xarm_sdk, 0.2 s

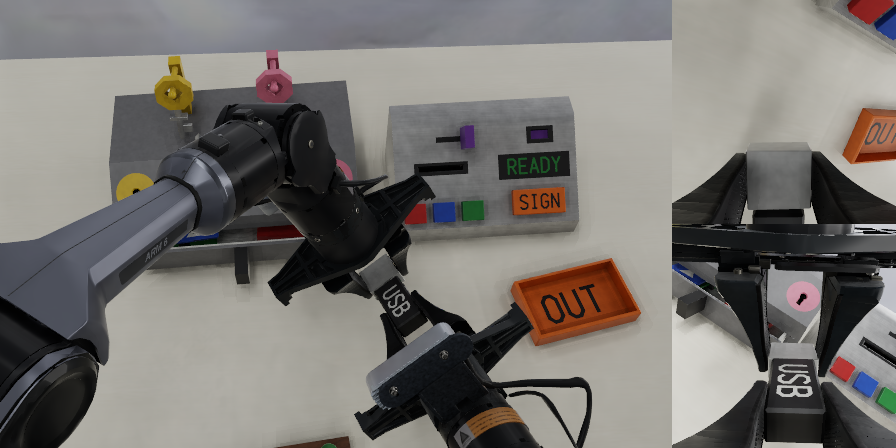R 284 -37 115, 89 32 -32, 43 -83 36, 27. L 337 -16 104, 2 -40 -92, 44 -82 36, 33. Camera -16 37 729, 55 -2 -84, -4 -100 0
right.set_servo_cartesian([283.9, -37.4, 115.4, 131.3, -61.3, 72.2])
right.set_gripper_position(229)
left.set_servo_cartesian([337.0, -15.5, 103.6, 158.5, 9.2, 24.4])
left.set_gripper_position(278)

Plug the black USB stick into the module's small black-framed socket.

right.set_servo_cartesian([262.6, -46.0, 126.5, 133.8, -59.8, 70.3])
right.set_gripper_position(0)
left.set_servo_cartesian([339.7, -15.4, 104.9, 158.0, 8.8, 24.9])
left.set_gripper_position(0)
